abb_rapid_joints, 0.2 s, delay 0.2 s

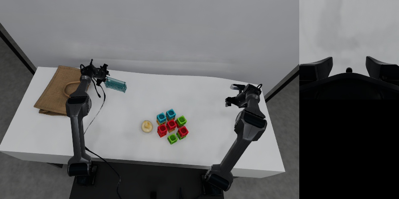R joints -29 129 -97 7 54 -25, 442 -483 133, 17 -1 -99, 5 100 0, 69. L joints 7 146 -121 -21 44 -49, 603 323 116, 48 -19 -85, -80 31 -52, 24. Camera -121 2 1101, 50 2 -86, 7 -100 2
T_ROB_R: MoveAbsJ [-29.0,128.7,-96.8,6.7,53.5,-25.2], vmax, fine, tool0;
T_ROB_R: g_MoveTo 69.2;
T_ROB_L: MoveAbsJ [7.4,146.0,-121.4,-21.4,44.5,-49.0], vmax, fine, tool0;
T_ROB_L: g_MoveTo 23.8;

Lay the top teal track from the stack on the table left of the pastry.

T_ROB_R: g_MoveTo 70.1;
T_ROB_L: MoveAbsJ [9.8,146.6,-123.1,-26.1,45.0,-46.7], vmax, fine, tool0;
